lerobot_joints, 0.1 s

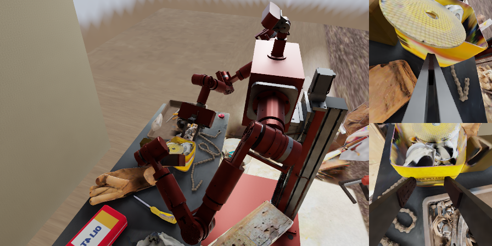R joints 140 -97 -135 -87 50 78 -16, 313 106 68, 16 72 -67, 98 -21 0, 51. L joints -112 -58 117 -117 -78 92 30, 333 240 62, -12 -67 -73, -97 -7 22, 0. Camera 86 934 865, 21 -75 -63, -96 -27 -1
{"right_j1.pos": 139.9, "right_j2.pos": -96.7, "right_j3.pos": -135.0, "right_j4.pos": -87.5, "right_j5.pos": 50.1, "right_j6.pos": 78.5, "right_j7.pos": -15.6, "right_grip.pos": 54, "left_j1.pos": -112.2, "left_j2.pos": -58.5, "left_j3.pos": 117.3, "left_j4.pos": -117.0, "left_j5.pos": -78.5, "left_j6.pos": 91.6, "left_j7.pos": 30.4, "left_grip.pos": 0}

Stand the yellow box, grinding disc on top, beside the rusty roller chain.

{"right_j1.pos": 140.1, "right_j2.pos": -96.4, "right_j3.pos": -135.7, "right_j4.pos": -87.5, "right_j5.pos": 50.7, "right_j6.pos": 77.1, "right_j7.pos": -15.0, "right_grip.pos": 53, "left_j1.pos": -111.8, "left_j2.pos": -58.6, "left_j3.pos": 117.3, "left_j4.pos": -117.1, "left_j5.pos": -78.7, "left_j6.pos": 91.1, "left_j7.pos": 30.5, "left_grip.pos": 0}
